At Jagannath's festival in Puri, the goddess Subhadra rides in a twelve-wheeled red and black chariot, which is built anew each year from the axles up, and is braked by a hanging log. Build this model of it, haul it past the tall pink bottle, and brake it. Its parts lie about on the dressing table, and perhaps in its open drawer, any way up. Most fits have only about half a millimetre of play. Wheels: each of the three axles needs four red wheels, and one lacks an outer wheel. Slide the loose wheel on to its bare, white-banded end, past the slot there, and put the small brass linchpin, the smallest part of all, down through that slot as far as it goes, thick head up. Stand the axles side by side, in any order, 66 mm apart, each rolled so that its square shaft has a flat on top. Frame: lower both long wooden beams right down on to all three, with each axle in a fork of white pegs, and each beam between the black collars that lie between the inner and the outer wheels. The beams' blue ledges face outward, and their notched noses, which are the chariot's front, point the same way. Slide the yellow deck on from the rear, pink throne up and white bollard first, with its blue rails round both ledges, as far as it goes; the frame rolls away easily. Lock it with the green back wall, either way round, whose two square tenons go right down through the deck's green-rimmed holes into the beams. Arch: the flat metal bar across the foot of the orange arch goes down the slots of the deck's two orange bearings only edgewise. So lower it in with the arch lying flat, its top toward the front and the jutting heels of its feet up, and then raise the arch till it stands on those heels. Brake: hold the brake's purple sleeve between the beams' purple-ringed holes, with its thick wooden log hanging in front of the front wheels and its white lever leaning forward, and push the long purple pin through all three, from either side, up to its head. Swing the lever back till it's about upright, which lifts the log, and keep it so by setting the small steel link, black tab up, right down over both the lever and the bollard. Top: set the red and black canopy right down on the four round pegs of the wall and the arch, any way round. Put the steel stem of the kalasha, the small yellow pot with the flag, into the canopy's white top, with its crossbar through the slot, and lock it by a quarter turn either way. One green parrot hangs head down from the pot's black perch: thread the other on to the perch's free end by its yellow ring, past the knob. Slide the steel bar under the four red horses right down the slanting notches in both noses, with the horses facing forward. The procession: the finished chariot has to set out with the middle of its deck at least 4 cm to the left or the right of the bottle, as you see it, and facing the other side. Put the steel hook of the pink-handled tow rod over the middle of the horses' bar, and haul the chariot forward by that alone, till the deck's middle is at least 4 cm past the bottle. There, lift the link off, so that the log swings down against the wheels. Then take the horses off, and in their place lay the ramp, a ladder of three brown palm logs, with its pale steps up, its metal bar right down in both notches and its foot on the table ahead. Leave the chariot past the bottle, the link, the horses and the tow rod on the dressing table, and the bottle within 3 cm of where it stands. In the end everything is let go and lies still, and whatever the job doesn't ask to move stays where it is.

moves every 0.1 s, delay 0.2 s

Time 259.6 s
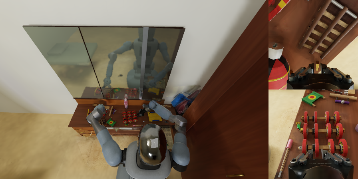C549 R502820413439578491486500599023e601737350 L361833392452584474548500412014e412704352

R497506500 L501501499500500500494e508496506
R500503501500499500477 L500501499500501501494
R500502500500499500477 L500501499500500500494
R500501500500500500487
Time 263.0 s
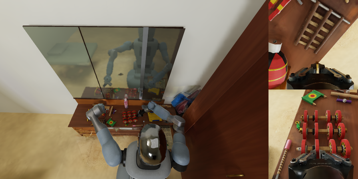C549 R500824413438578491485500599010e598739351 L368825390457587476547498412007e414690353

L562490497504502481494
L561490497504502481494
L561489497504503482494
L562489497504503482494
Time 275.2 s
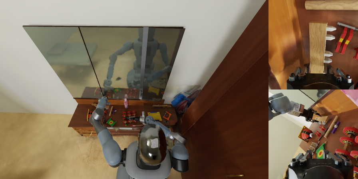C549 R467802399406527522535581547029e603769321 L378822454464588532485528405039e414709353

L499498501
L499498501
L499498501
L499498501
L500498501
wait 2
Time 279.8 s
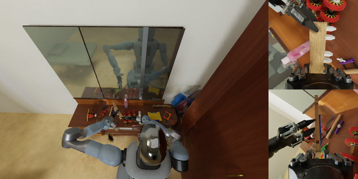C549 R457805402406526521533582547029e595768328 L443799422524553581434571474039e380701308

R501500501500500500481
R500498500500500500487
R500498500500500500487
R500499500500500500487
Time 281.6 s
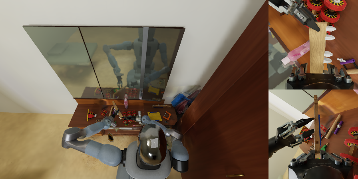C549 R457805402406527521534581547014e595766329 L442798422525553581434571474054e380701307

Re503493507 L498488481
R511500507507493495490e508479521 L499491487
R523500515514486490490 L500494491
R531500525516485488490 L501497496
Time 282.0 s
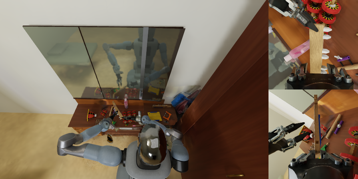C549 R457805401406527519533580550014e596764332 L440794415524553581434571474054e377700297

R531502523516485488490 L502499499
R530503521516484488490 L502499500
R531502522515484488490
R530501524516485488490
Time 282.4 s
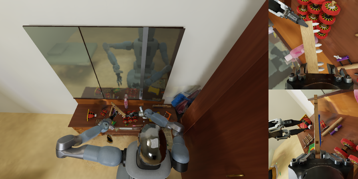C549 R467805408408539505530561574014e598751343 L440793413524553581434571474054e377700294

R529500524516485488490
R529500522516485488490
R529500523516485488490
R529500522516484489490
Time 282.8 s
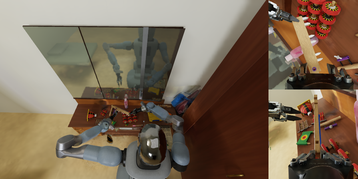C549 R479806416416554494518537591014e595737353 L440793413524553581434571474054e377700294

R529499522516484489490
R526500520513488490490
R520500516511491492490
R515501511509492494490
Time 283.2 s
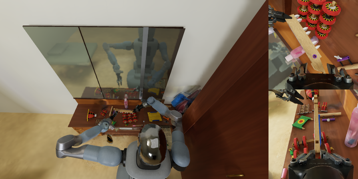C549 R490807424428569490500514599014e591727359 L440793413525553581434571474054e377700294

R513500509507492495490
R509508508505495497490
R506517506503497498490
R505518502
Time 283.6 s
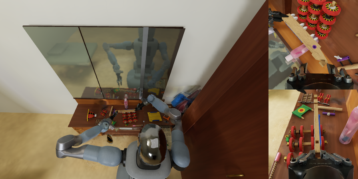C549 R496807428435576491489502599014e588723361 L440793413525553581434571474054e377700294

R504512501
R503505503
R502502501
hold
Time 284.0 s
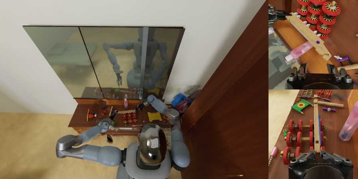C549 R497812429436577491487501599014e585724361 L440793413525553581434571474054e377700294

hold
hold
hold
hold
hold
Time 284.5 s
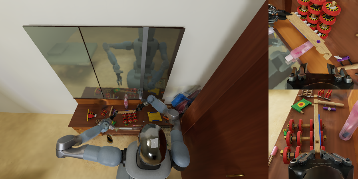C549 R497813429437577491486501599014e585724361 L440793413525553581434571474054e377700294

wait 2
R499500502
R498502502
R497503502500499499490
R497503500
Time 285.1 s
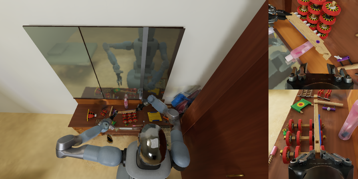C549 R498813429436577491487501599014e585724361 L440793413525553581434571474054e377700294

R498505500
R500508499
R500507498
R499506498
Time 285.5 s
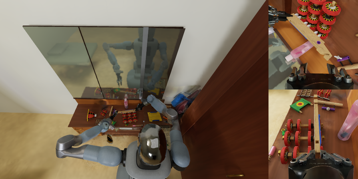C549 R497814430437577491486500599014e582725361 L440793413525553581434571474054e377700294

R499506499
R499506498
R499507498
R499507499
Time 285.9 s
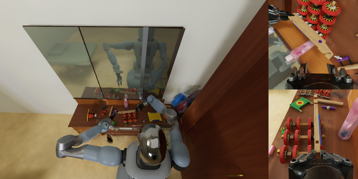C549 R497816430437577491486500599014e581726361 L440793413525553581434571474054e377700294

R499505499
R500506498
R501509498
R501508498
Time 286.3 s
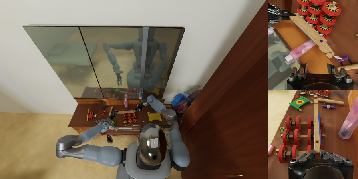C549 R496817430437577491486500599014e580727361 L440793413525553581434571474054e377700294

R502510498
R500500500500500500490
R500500500
hold
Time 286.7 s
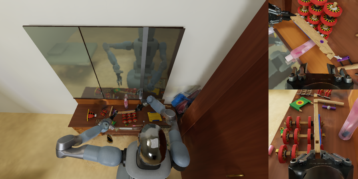C549 R496817430436576491485500599014e579727361 L440793413525553581434571474054e377700294

hold
hold
R502496498
R503492496
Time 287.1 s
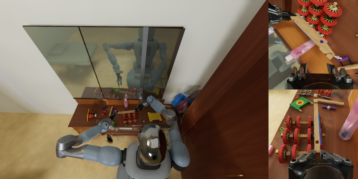C549 R496817430436576491486500599014e580727361 L440793413525553581434571474054e377700294

R504488496
R502487496499500500490
R500492497
R499496498
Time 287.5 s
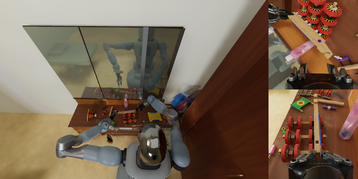C549 R498815429437577491486500599014e583725361 L440793413525553581434571474054e377700294

R499499498
hold
hold
hold
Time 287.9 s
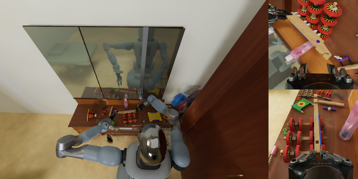C549 R498813429437577490486501599014e584724361 L440793413525553581434571474054e377700294

hold
L506501500498495491480
L512503500497489483480
L515504499496487480486
L516504498495487480500
L516503499496487480500
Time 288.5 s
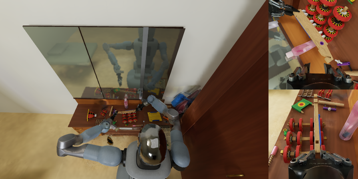C549 R497813429436577490486501599014e585724361 L443793413524551582450580466036e377701297

L517503499496488480500
L516505498495488480500
L515503500496487480500
L516503500496487480500
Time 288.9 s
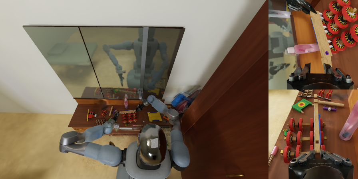C549 R497813429436577490486501599014e585724361 L449795413523549584484587454035e378702302

L516504499495487480500e503515509
L517504499495487480500e504516508
L517505499495486480500
L517506499495486481500
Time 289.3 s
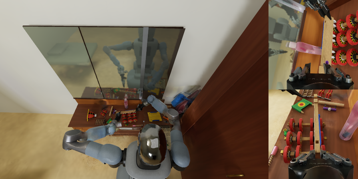C549 R497813429436577490486501599014e585724361 L454796413520548586519584449035e380706307

L517505499494486481500
L516506499493485481500
L516505500493485482500
L516507500492485483500
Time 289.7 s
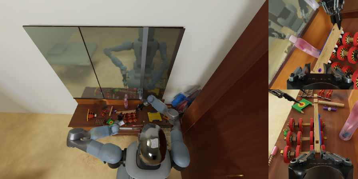C549 R497813429436577490486501599014e585724361 L460798413515549586553569451035e382712313

L515507501491484484500
L515508502490483485500
L516508503490483486500
L514509503489483488500e514520516
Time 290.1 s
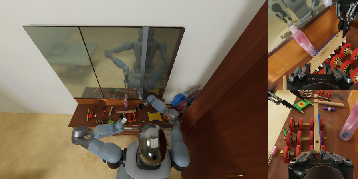C549 R497813429436577490486501599014e585724361 L466802413508557582578547459035e386718319

L511510504487483489500e515520515
L510512504485483490500
L509512506485483491500
L508512506484484493500
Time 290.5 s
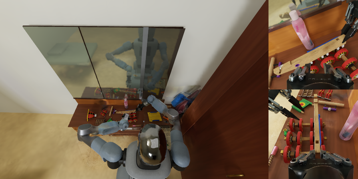C549 R497813429436577490486501599014e585724361 L472806413501571570593525474035e392724327

L507512507483484494500
L507511509484484493500
L506512509484483493500
L503510507486486495500
